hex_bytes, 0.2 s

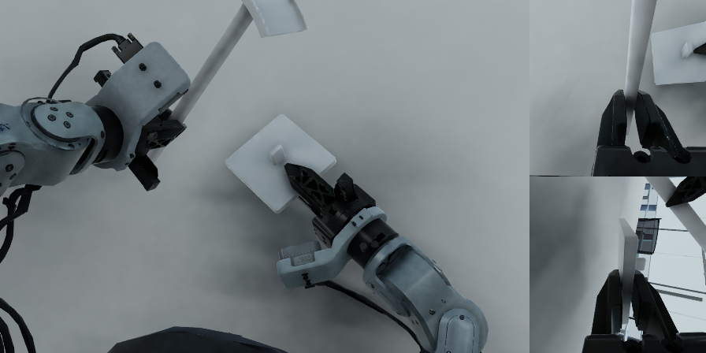R 33 625 185, -63 30 71, -20 -95 23, 8. L -93 580 225, 47 79 40, 63 1 -78, 10. Camera 691, 0 96 28, 100 0 0

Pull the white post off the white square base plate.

8047ED80884D7FC7FBFFF7947B980A7EE7257FDFFF
